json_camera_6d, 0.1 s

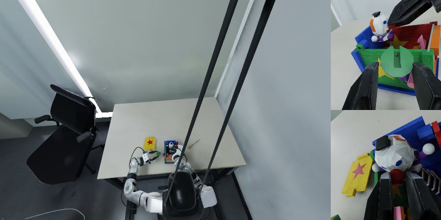R 48 297 1009, -26 -35 90, 85 37 38, 12. L -61 330 988, 90 -27 33, 39 84 -38, 31. Camera 1094, -2 -65 -76
{"right": {"position": [0.048, 0.297, 1.009], "rotation": [0.463, -0.863, -0.202, 0.849, 0.366, 0.382], "gripper": 0.012}, "left": {"position": [-0.061, 0.330, 0.988], "rotation": [0.176, -0.471, -0.865, 0.391, 0.840, -0.377], "gripper": 0.031}}

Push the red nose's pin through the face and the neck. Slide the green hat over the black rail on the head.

{"right": {"position": [0.049, 0.295, 1.010], "rotation": [0.463, -0.863, -0.202, 0.849, 0.366, 0.382], "gripper": 0.000}, "left": {"position": [-0.065, 0.329, 0.985], "rotation": [0.470, -0.441, -0.765, 0.390, 0.881, -0.268], "gripper": 0.016}}
